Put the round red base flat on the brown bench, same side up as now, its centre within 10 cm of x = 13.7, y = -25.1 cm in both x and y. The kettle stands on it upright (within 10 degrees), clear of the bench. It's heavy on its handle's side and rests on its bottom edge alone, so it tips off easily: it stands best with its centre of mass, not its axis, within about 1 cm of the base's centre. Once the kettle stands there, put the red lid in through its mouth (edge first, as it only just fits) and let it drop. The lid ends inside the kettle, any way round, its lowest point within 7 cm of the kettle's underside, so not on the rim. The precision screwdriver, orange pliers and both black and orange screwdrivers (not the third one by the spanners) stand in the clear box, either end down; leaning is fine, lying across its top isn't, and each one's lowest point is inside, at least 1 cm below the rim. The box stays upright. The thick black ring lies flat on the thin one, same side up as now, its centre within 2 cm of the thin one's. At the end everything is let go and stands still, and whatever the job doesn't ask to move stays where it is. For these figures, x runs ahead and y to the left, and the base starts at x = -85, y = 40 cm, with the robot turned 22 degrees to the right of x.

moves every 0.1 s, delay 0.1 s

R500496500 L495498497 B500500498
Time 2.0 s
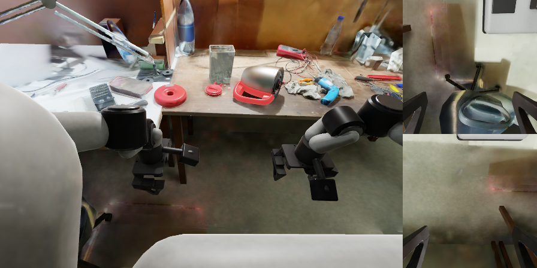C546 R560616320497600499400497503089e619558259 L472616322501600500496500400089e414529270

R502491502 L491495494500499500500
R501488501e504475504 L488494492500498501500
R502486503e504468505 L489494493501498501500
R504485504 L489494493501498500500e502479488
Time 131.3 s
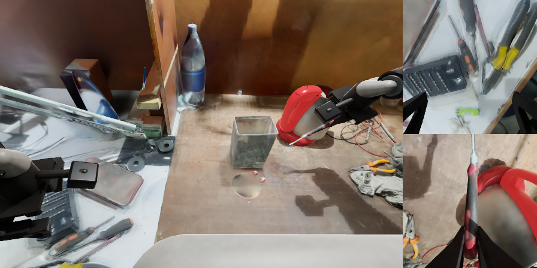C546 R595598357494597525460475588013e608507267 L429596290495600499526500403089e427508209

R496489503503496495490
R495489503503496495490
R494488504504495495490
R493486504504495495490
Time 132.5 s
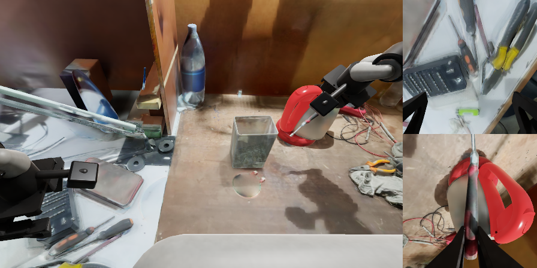C546 R588584360506592538440473575013e606501263 L429596290495600499526500403089e427508209

R494490503503496495490
R493490502503496496490
R493489503503495495490
R491487503503495494490
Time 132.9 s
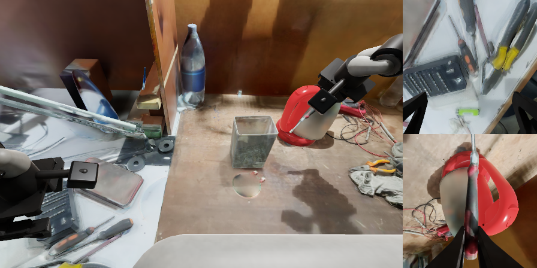C546 R586580362508590543434473570013e605499262 L429596290495600499526500403089e427508209

R490487503503495494490
R491488503503494494490e501499498
R495491502503496495490e502500498
R493490503503496496490
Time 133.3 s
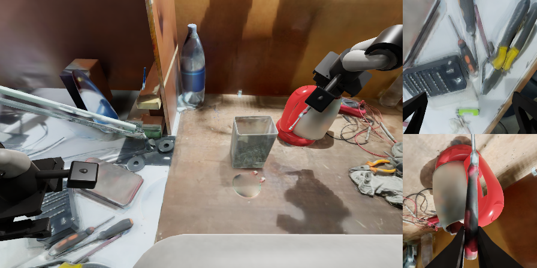C546 R582575363512587547427475563013e604498261 L429596290495600499526500403089e427508209

R495490502503496495490
R492487503504495494490
R490487502504495494490
R490488503503495494490
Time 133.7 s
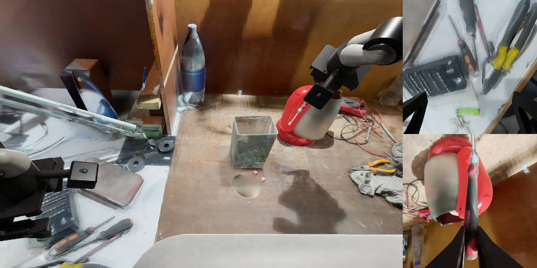C546 R579571364513584552422477558013e604497261 L429596290495600499526500403089e427508209

R494492502502497496490
R493492502502496496490
R490491502503495495490
R487489502504495494490
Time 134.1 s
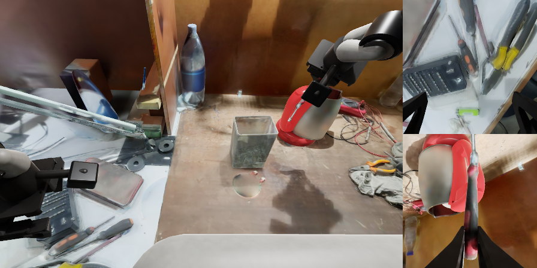C546 R577568365515582556418479553013e603496260 L429596290495600499526500403089e427508209

R486490501503495494490
R488490502503495494490
R491491503503496495490
R489493502503496495490
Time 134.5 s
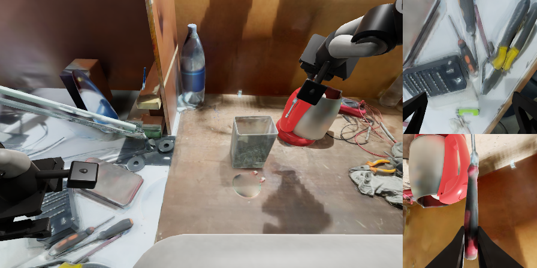C546 R572564366516578560413482547013e602494261 L429596290495600499526500403089e427508209

R488494501503495495490
R486493501504494494490
R486492502504494494490
R485492502504494494490
